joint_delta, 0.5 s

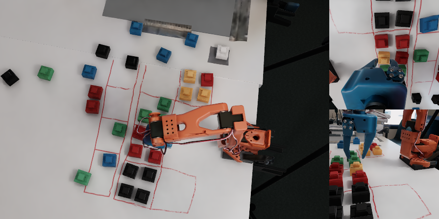R joints -15 2 10 81 -20, 196 44 62, 0 -3 -100, 99 -12 0, 26. Camera 150 212 896, 4 -29 -96, -99 -15 0

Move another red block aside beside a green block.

R424537490479461501
